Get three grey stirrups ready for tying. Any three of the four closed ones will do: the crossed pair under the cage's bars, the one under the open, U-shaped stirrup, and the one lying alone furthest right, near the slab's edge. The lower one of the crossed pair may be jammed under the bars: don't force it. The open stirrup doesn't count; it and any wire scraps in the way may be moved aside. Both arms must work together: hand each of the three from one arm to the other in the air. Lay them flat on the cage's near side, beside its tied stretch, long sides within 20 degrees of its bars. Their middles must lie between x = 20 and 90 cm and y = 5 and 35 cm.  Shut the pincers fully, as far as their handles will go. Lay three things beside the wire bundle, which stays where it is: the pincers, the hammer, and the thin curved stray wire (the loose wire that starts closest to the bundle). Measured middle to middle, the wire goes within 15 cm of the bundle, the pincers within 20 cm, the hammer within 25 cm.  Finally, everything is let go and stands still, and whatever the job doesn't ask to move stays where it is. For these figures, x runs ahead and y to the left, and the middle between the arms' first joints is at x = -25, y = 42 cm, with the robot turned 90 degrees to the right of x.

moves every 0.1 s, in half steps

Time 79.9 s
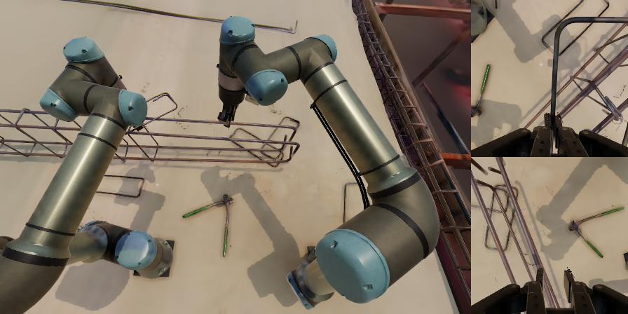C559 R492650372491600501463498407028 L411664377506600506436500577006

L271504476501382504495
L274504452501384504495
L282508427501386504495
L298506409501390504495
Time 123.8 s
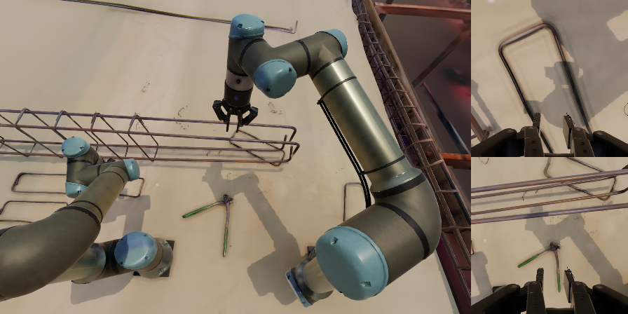C559 R496649364490599488598508484028 L359737362488599510447502415031

L660498551497552497500
L680498540496556495500
L690498524495560497500
L691500507495560497500
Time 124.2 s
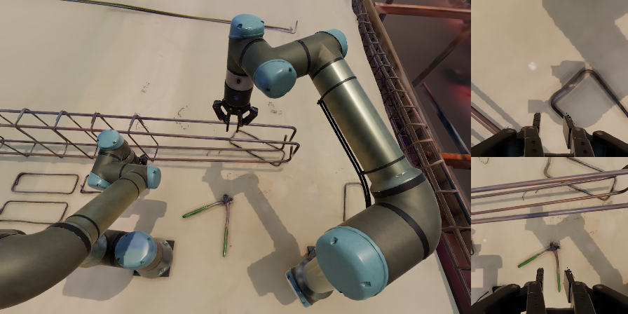C559 R496649364490599488598508484028 L391737368494599511420502440031

L684500489493562498500
L673500472495558497500
L652502461494556500500
L632504455496548498500
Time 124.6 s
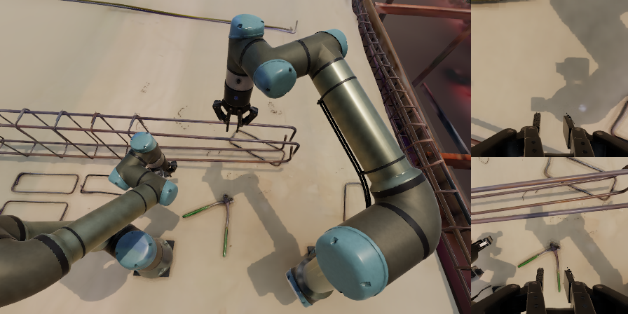C559 R496649364490599488598508484028 L422737364499600508404501473031

L603502455496540501500
L576502463497530500500
L545500476497520500500
L519500489499508498500
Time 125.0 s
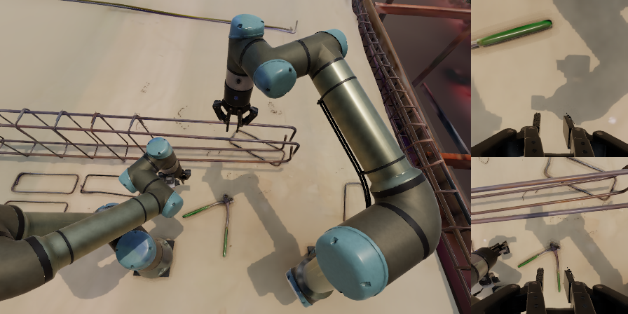C559 R496649364490599488598508484028 L434737358500600507400501490031

L506500495
L503498500
hold
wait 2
L516502500500506500500
